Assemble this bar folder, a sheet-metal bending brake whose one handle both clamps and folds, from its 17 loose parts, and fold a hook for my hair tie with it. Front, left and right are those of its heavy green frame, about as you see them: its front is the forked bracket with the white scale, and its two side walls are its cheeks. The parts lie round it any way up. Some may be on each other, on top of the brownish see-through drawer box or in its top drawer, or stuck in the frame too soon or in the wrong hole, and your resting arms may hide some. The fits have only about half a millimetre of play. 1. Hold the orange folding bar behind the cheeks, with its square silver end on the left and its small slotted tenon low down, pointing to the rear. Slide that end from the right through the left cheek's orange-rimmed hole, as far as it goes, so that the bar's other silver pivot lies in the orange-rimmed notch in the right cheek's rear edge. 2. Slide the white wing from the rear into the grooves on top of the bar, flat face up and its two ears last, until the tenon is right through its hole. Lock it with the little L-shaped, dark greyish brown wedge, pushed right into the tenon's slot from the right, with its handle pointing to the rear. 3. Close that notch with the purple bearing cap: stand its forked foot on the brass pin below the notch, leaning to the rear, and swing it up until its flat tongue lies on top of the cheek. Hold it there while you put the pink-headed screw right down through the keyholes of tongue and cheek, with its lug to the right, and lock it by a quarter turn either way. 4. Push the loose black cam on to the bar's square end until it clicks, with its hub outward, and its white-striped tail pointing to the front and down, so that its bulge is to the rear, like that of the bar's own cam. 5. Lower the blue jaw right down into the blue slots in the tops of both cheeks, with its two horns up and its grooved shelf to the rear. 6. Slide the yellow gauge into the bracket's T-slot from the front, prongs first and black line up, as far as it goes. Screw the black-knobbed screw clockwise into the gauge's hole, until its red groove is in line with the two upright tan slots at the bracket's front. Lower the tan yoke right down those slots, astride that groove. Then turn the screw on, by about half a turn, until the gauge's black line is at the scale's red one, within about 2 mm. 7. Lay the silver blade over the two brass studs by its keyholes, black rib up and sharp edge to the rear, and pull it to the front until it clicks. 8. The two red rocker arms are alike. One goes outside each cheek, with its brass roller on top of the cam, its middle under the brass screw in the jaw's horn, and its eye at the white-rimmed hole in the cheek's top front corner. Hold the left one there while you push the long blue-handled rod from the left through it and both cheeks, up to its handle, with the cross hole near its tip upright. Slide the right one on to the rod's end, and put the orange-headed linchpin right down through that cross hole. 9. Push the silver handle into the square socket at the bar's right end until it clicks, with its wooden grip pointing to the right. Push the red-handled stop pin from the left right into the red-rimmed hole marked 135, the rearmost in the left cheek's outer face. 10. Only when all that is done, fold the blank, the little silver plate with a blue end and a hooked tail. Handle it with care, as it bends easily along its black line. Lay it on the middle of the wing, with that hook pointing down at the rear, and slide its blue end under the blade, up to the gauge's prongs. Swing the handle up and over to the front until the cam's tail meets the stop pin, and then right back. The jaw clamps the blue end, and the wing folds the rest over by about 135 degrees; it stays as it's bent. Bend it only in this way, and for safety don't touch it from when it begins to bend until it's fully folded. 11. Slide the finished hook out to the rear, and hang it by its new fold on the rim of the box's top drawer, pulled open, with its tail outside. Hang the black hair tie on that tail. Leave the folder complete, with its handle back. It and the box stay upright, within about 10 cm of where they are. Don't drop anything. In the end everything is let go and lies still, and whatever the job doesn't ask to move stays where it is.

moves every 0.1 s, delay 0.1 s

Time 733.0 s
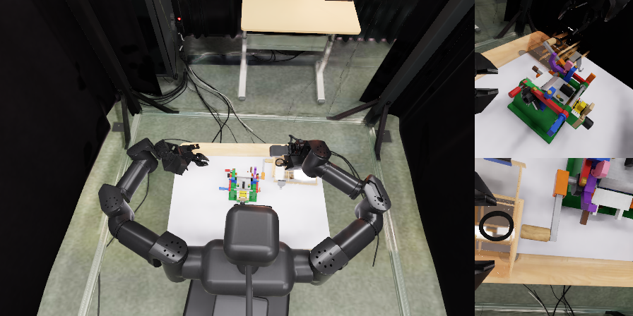C563 R558792400473593525492472596057e622733319 L468783389581559502452567443015e394741316

R500502506493487488500
R501502506493487488500
R502501505493488488500
R501500504493488488500
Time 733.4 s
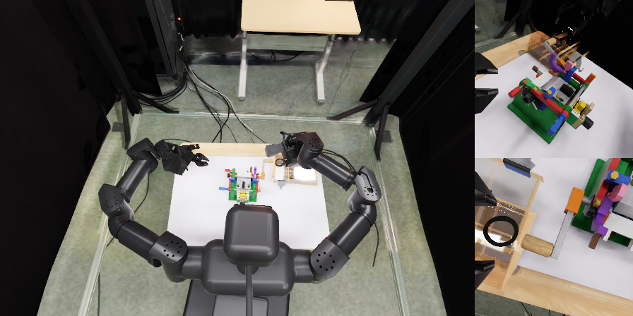C563 R558794400488599508468488594057e614729327 L468783389581559502452567443015e394741316

R501499504494489489500
R501499504495490490500
R501499503497494494500
R500498503
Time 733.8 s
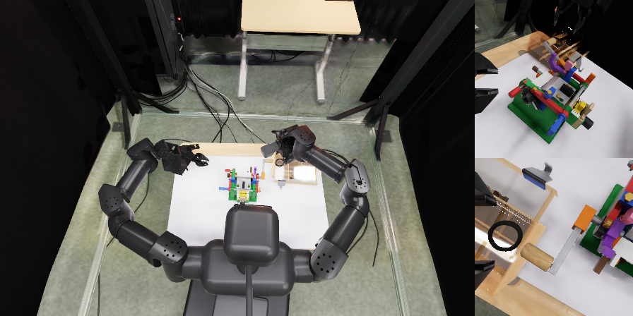C563 R558795401500600500454500589057e608727331 L468783389581559502452567443015e394741316

R501498502
R500498501
hold
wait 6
R500511500
